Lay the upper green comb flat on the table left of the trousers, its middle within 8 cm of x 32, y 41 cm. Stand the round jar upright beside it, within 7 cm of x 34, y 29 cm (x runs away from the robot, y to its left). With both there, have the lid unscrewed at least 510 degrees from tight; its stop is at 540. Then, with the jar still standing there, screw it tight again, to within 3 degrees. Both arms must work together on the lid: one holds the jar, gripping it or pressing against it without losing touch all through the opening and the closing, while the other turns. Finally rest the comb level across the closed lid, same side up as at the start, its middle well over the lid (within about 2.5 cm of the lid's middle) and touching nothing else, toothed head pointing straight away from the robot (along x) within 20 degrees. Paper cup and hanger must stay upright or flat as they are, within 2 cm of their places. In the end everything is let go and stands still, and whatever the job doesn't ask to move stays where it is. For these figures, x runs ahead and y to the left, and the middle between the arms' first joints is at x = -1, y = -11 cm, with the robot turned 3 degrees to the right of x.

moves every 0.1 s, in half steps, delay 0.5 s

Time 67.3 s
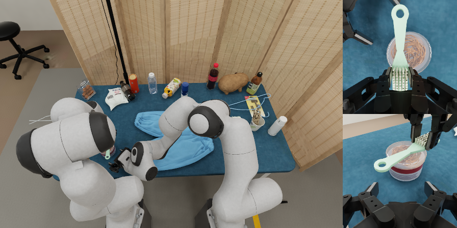C556 R419767354429555544553499585085e535647347 L408757375499600502401500485030e438611301

R525480490 L500502500
R525482490
R525482490
R525484490 L500500502502500500490
R521488491
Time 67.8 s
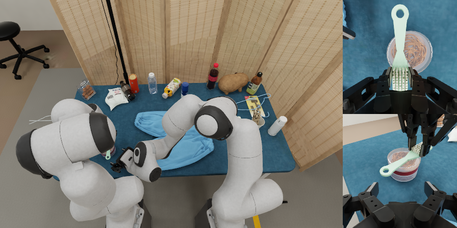C556 R424759352429554546553498585085e539639342 L408757375499600507401500485030e438610301

R519492491e518490499
R517496493494502500500e516494501
R517500493494502500500
R517502493
R515504493
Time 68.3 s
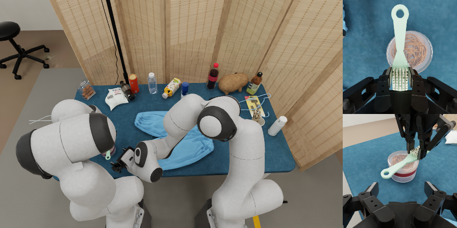C556 R425756352429554546553498584085e540636341 L408757375499600509401500486030e438610301

R513502493
R508500497
hold
hold
hold
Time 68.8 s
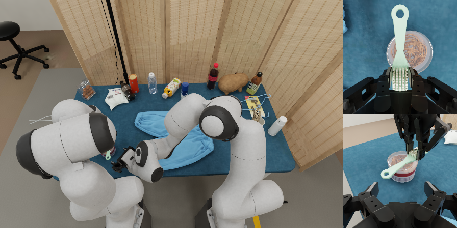C556 R426756351430554546554499584085e541635341 L408757375499600509401500486030e438610301

hold
hold
hold
hold
hold
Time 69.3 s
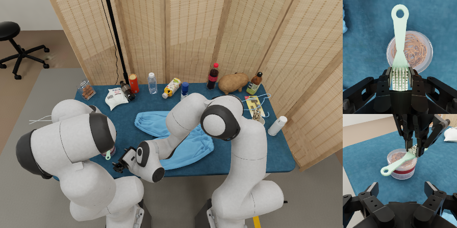C556 R428756351430555545554500584085e542635341 L408757375499600509401500486030e438610300

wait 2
L492492497
L484482495
L478484492502500500490
L479488490
L479494488
L483498489
L489506491
L492512493
L496510496
L496510498
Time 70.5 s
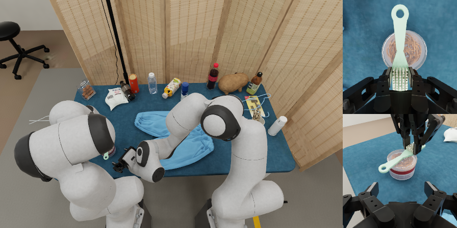C556 R428756351430555545554500584085e542635341 L405756375499599511401500486030e438610299

L496508500
L494508500
L494508500
L494508500
L494508500
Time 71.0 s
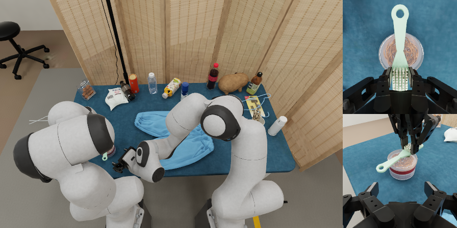C556 R428756351430555545554500584085e542635341 L404756374499599511401500486030e437610299

L494508500
L494508500
L496506502
L498504502
L500500504
L500498506
L500498506
L500498506
L500498506
hold
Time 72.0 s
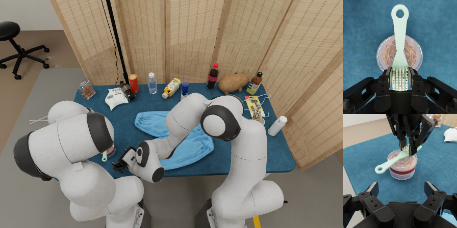C556 R428756351430555545554500584085e542635341 L404758373499599510401500486030e437610300

hold
hold
hold
hold
hold
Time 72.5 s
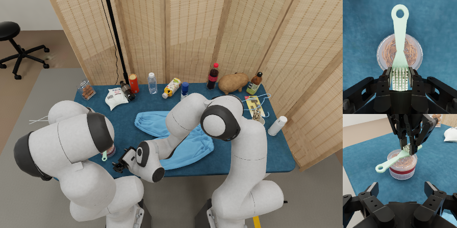C556 R428756351430555545554500584085e542635341 L404757374499599510401500486030e437610300

L502500498500500500528
L502500498500500500528
L502500498500500500528
L502500498500500500521
L502500498500500500508
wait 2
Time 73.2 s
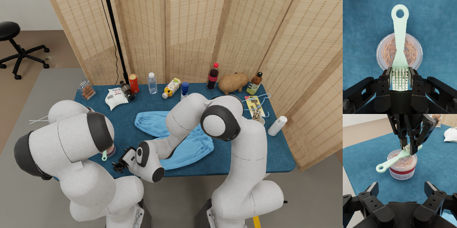C556 R428756351430555545554500584085e542635341 L404757374499599510401500486037e437610300

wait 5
L502472498
L500444498
L500400498
L498360500
L496348500
L496354496504498504500
L499400490504498504500e526504394
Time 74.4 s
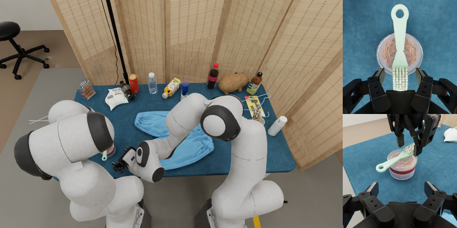C556 R428756351430555545554500584085e542635341 L404757374499600510401501486058e438610297

L499444488e511504433
L499478490
L503496492
L505500492
L504500494
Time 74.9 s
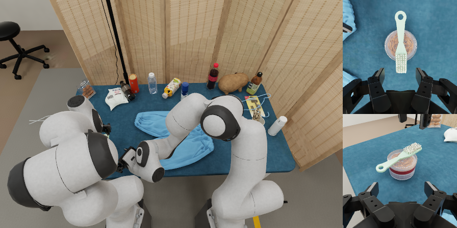C556 R428756351430555545554500584085e542635341 L404735375500599510401501487058e443609282

L502498496
L500496498
L500494498
L500494500
L500494500
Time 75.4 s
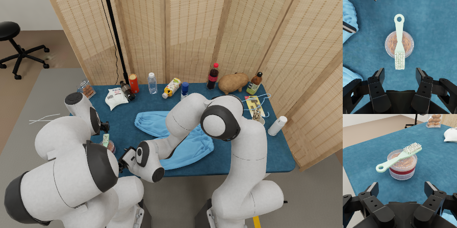C556 R428756351430555545554500584085e542635341 L404733374499599510401500486058e445609276

L500494498
L500496498
hold
hold
hold
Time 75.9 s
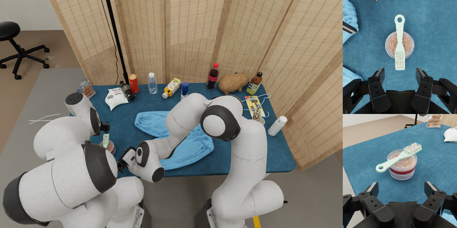C556 R428756351430555545554500584085e542635341 L404733374499599510401500486058e444609276

hold
hold
hold
hold
hold
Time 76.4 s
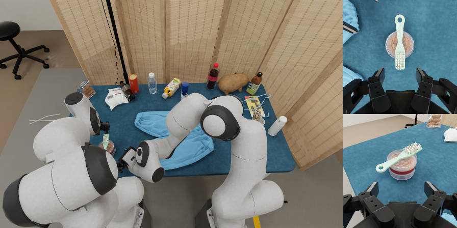C556 R428756351430555545554500584085e542635341 L404732374499599511401500486058e444609275

hold
hold
hold
hold
hold
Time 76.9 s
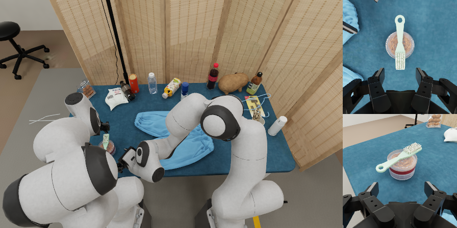C556 R428756351430555545554500584085e542635341 L404732374499599511401500486058e444609275

hold
hold
hold
hold
hold
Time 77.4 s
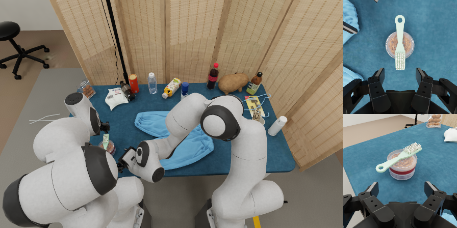C556 R428756351430555545554500584085e542635341 L404732374499599511401500486058e444609275

done
